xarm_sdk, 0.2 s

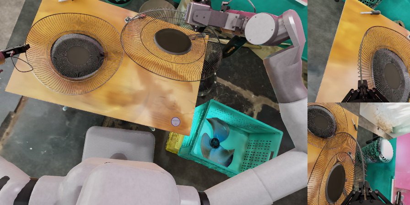R 558 -136 482, 49 53 -69, 83 -2 56, 4. L 505 476 107, 67 -32 -67, 6 -88 48, 2. Camera 154 26 1039, 19 -15 -97, 11 -98 17
right.set_servo_cartesian([557.8, -135.9, 482.0, 140.9, -26.7, 108.5])
right.set_gripper_position(47)
left.set_servo_cartesian([505.2, 476.4, 107.1, 144.6, -34.5, 26.0])
left.set_gripper_position(26)

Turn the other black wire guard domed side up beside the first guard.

right.set_servo_cartesian([556.4, -142.5, 466.4, 134.3, -23.4, 118.2])
right.set_gripper_position(0)
left.set_servo_cartesian([508.6, 495.9, 148.2, 151.5, -37.6, 22.0])
left.set_gripper_position(0)
